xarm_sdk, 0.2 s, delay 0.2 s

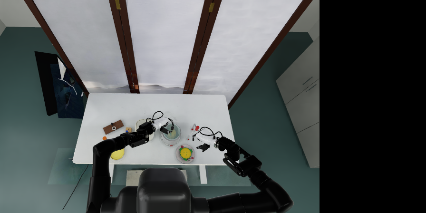R 339 -234 251, -27 58 -77, 91 42 0, 40, tips -53 122 179, -56 183 195, -58 128 143, -77 133 132, -96 140 122. L 470 -106 175, -22 -79 -57, 96 -28 2, 38, tips 38 110 198, 41 182 210, 43 126 150, 65 130 145, 85 133 139. Camera 22 -6 1269, 49 -1 -87, 0 -100 1
right.set_servo_cartesian([339.2, -233.8, 251.3, 179.8, -40.0, 114.8])
right.set_gripper_position(375)
right.move_thumb(-53.2, 122.4, 179.3)
right.move_index(-56.4, 182.6, 195.2)
right.move_middle(-58.1, 127.6, 143.5)
right.move_ring(-77.1, 133.4, 132.2)
right.move_little(-96.3, 139.6, 122.0)
left.set_servo_cartesian([470.4, -106.2, 175.5, 178.0, 55.1, 72.4])
left.set_gripper_position(327)
left.move_thumb(38.0, 109.9, 198.0)
left.move_index(41.0, 181.5, 210.1)
left.move_middle(43.2, 126.1, 150.4)
left.move_ring(64.5, 130.3, 144.8)
left.move_little(85.3, 133.3, 138.8)

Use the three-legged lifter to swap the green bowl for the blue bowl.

right.set_servo_cartesian([339.1, -233.8, 251.2, 179.7, -40.0, 114.8])
right.set_gripper_position(444)
right.move_thumb(-53.1, 123.0, 179.1)
right.move_index(-56.5, 181.8, 195.2)
left.set_servo_cartesian([467.8, -88.7, 204.7, 177.8, 54.6, 71.6])
left.set_gripper_position(395)
left.move_index(41.0, 181.4, 210.1)
left.move_ring(64.5, 130.3, 144.7)
